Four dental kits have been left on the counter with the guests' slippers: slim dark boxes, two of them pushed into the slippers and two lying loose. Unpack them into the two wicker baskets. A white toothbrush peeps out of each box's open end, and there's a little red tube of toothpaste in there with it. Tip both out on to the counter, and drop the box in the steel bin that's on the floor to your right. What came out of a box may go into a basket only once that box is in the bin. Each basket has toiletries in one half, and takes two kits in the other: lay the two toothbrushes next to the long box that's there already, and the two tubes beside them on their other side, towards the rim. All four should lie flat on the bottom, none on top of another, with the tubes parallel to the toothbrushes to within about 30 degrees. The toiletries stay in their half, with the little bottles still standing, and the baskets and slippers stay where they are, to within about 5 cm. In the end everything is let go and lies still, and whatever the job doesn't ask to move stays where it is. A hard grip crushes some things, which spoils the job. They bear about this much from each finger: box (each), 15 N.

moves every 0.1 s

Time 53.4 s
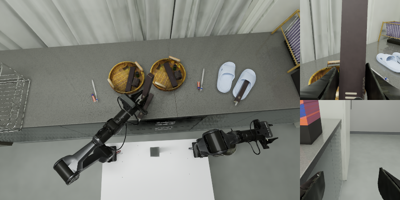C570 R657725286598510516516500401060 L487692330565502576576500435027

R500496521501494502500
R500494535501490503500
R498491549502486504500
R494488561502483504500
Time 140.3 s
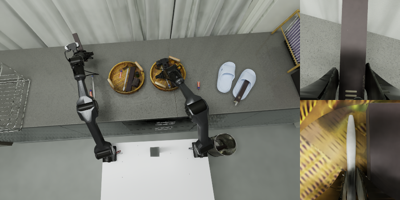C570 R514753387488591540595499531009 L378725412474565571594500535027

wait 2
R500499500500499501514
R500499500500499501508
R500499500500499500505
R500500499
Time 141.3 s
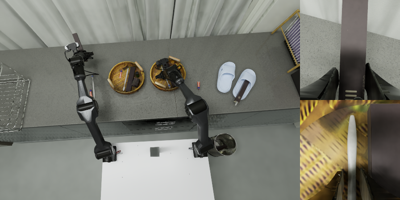C570 R514753387487591540595499532017 L378725412474565571594500535027

R503465498
R515454493499503500500
R527448488499506500500
R538464485498509500500
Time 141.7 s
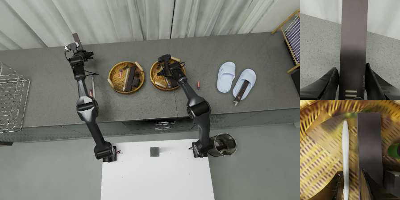C570 R518740385488591541595499530017 L378725412474565571594500535027

R544480484498510500500
R533494488498507500500
R533502487497508500500
R535502487498509500500
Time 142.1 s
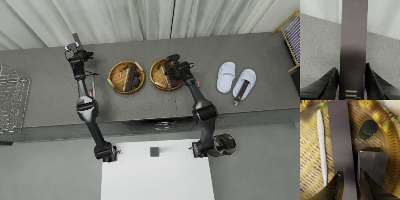C570 R530737381492592539598499522017 L378725412474565571594500535027

R528501490498507500500
R531501490499508500500
R534502489499508500500
R529503491499507500500
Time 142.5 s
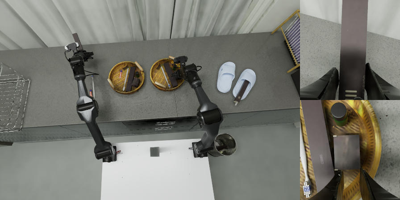C570 R540736377495592539599499514017 L378725412474565571594500535027

R532502490499508500500
R535503489498508500500
R528503491498507500500
R531504490498507500500
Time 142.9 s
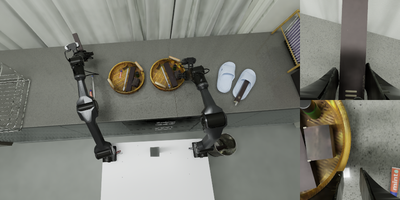C570 R550736374498592539600499506017 L378725412474565571594500535027

R534505488498508500500
R529505490498507500500
R528505491498506500500
R526505492498505500500
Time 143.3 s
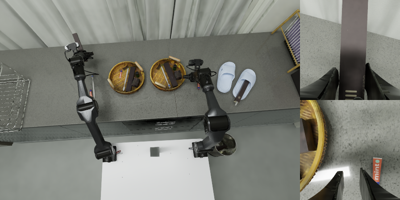C570 R560735371501592538600500499017 L378725412474565571594500535027

R526506491497505500500
R521506493498505500500
R516509495498504500500
R513511495498503500500
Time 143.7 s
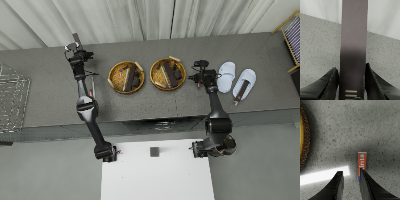C570 R566735369503593538600499494017 L378725412474565571594500535027

R512512497497503500500
R511511497497503500500
R509511498498502501500
R509512497498502501500
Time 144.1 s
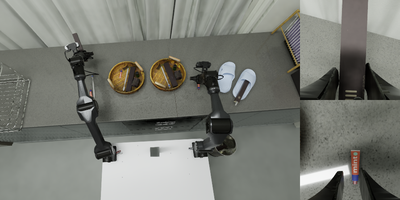C570 R569737368504593537600499492017 L378725412474565571594500535027

R509511498
R508510498498502500500
R505509499
R503508499
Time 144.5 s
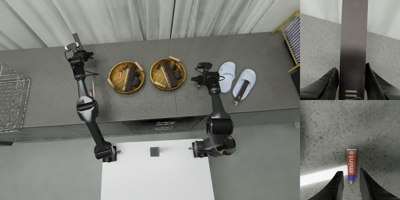C570 R571738367504593537600500491017 L378725412474565571594500535027

R502507500
R502507500
R503507500
R503506500
R502506500
R501506500
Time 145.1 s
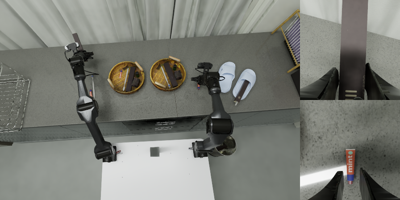C570 R571738367504593537600500490017 L378725412474565571594500535027

R501505500
R501503500
hold
hold
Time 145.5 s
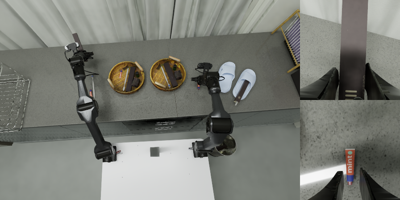C570 R571739367504593536600500490017 L378725412474565571594500535027

hold
hold
R500510501500501500519
R499520501500501500519
R499526502500501500511
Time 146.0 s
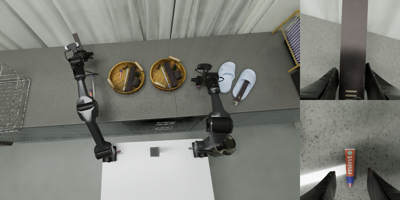C570 R571743367504593535599500489035 L378725412474565571594500535027

R499526502
R499521503
R498514503
R498511502
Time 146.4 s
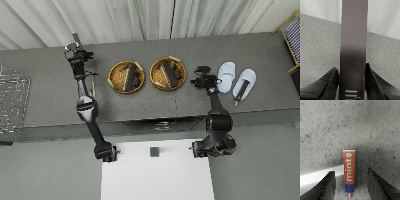C570 R572750367504594535599500488035 L378725412474565571594500535027

R498509501
R498510501
R497510501
R497509501
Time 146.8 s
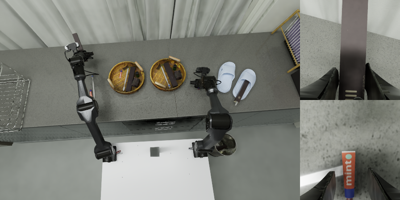C570 R572753367504594535599500488035 L378725412474565571594500535027

R497509501
R498507501
R498504501
R498502500
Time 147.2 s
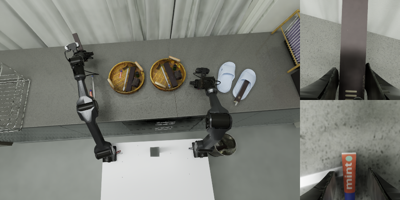C570 R572754368504593536599500488035 L378725412474565571594500535027

R498502499
R498502499
R498502499
R498502499
R498502499
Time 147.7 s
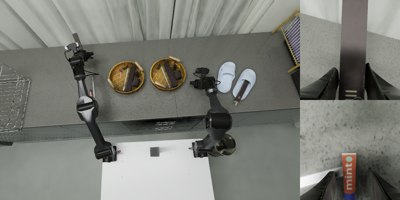C570 R572754368505593536599500488035 L378725412474565571594500535027

R498502499
R499501499
R499502499
R499502499
hold
R499501499499501500473
R499501499499501500473
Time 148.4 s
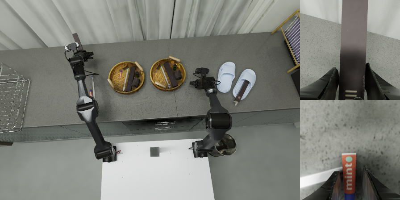C570 R572754368505593537599499488019 L378725412474565571594500535027

R499501499499501501485
R499501499499501501495
R500501499499500500495
R500501499499500500495
R496484500499500500504
R492467501500499501500
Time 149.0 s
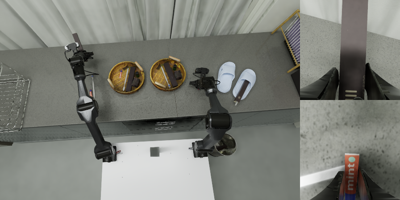C570 R571754367505594535599499489014 L378725412474565571594500535027

R482451505501497501500
R473438510504495501500
R465447513505494500490
R461461513505493501490
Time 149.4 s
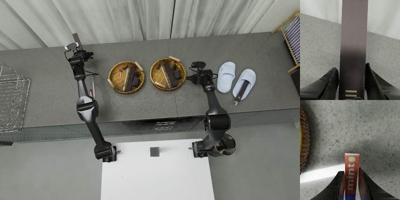C570 R561740370502594535600500495014 L378725412474565571594500535027

R471476510504495501504
R472485511504494500500
R469489514505494500500
R475489512505495500500
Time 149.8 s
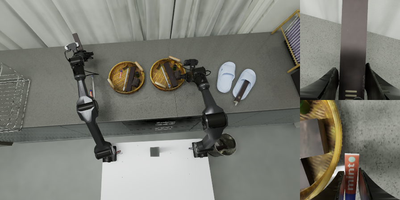C570 R550739373498593536600501502014 L378725412474565571594500535027

R472488514506495500500
R469486516506494500500
R475486515506495500500
R472486515506494500500
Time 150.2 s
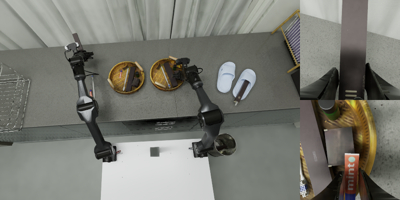C570 R540739376495593537600502509014 L378725412474565571594500535027

R469485516507494500500
R476485514506496500500
R472485514506495500500
R468484515507494501500
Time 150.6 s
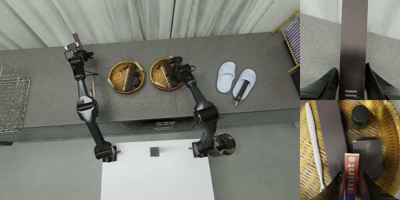C570 R530740379492592539599502515014 L378725412474565571594500535027

R476483513507495501500
R472482514507494501500
R468480516507493501500
R475480514507495501500
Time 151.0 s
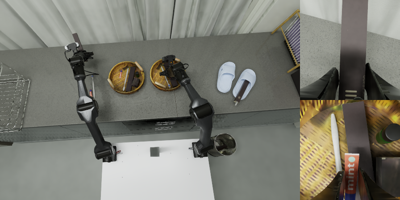C570 R519740383489591540598503521014 L378725412474565571594500535027

R475480512507495501500
R476479512507495501500
R478477513508495501500
R483477510507496501500
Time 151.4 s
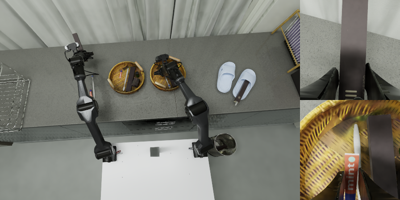C570 R511741385486591540596503527014 L378725412474565571594500535027

R487479509506497500500
R490480508505497500500
R492481507505497500500
R494481506505498500500
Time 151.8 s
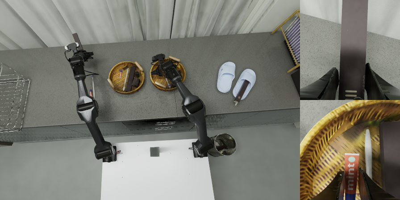C570 R506743387486591539596502529014 L378725412474565571594500535027

R494479506506498501500
R494478507506498501500
R494478507506498501500
R496477506506498501500
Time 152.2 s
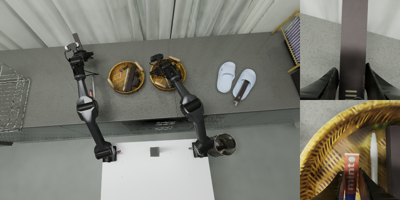C570 R504744388486591538595502530014 L378725412474565571594500535027

R498476504506498501500
R500474504506499501500
R501473504506499501500
R502473504506499501500
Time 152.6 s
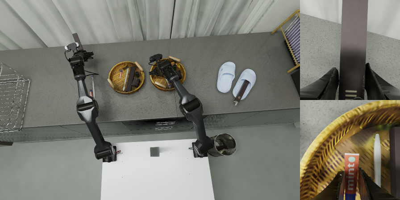C570 R503745388486592538595502531014 L378725412474565571594500535027

R502473503507499501500
R502477502506499501500
R501481502505500501500
R500489502503500501500
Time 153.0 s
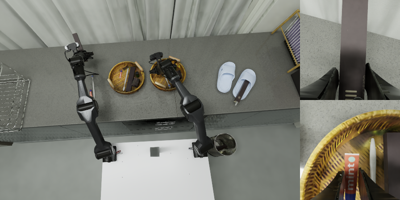C570 R504739388485590541595501532014 L378725412474565571594500535027

R500496502
R499499502
hold
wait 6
R497512501499500499500
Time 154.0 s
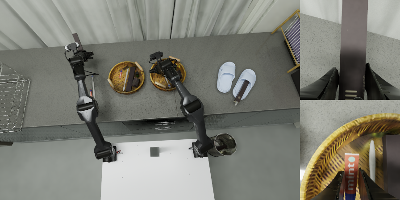C570 R503738389485589543595501532014 L378725412474565571594500535027

R494520502498500498500
R493526502497500498500
R495522501497501498500
R497519501
